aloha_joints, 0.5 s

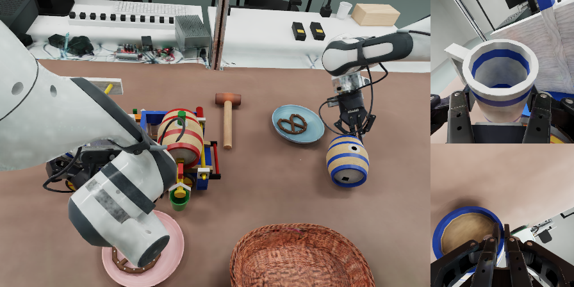R joints 15 45 -2 -84 -2 82 30, 476 -428 80, -72 -24 -66, -8 -91 42, 7. L joints -42 2 -19 -163 78 97 -135, 345 434 188, 76 63 -17, 48 -73 -49, 56. Camera -107 182 745, 65 -14 -75, -9 -99 10
[-0.734, 0.027, -0.337, -2.846, 1.365, 1.688, -2.361, 0.65, 0.258, 0.792, -0.043, -1.469, -0.039, 1.433, 0.518, 0.09]

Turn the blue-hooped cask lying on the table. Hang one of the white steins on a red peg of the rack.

[-0.735, 0.058, -0.331, -2.812, 1.371, 1.664, -2.355, 0.18, 0.307, 0.813, -0.024, -1.431, -0.152, 1.414, 0.399, 0.00]
